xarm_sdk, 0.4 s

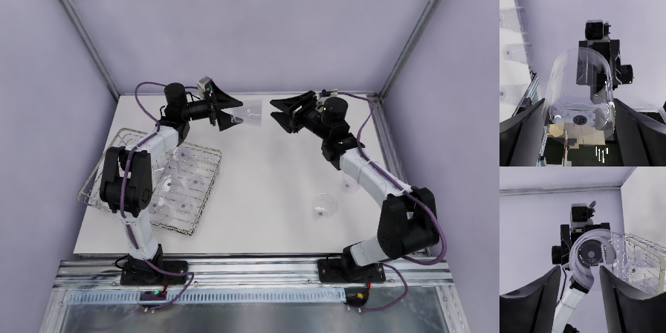R 403 -72 315, 75 66 -12, -10 -7 -99, 44. L 418 38 283, 25 -97 -3, 3 -2 100, 68. Camera -177 5 960, 51 0 -86, -1 -100 -1
right.set_servo_cartesian([403.1, -72.4, 314.9, -96.7, 0.7, -48.7])
right.set_gripper_position(413)
left.set_servo_cartesian([418.5, 38.2, 283.4, 91.5, 1.3, 14.6])
left.set_gripper_position(646)

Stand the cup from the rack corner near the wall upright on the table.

right.set_servo_cartesian([403.4, -72.3, 327.1, -93.7, -1.4, -48.6])
right.set_gripper_position(420)
left.set_servo_cartesian([417.3, 38.4, 288.5, 91.1, 0.4, 14.7])
left.set_gripper_position(258)
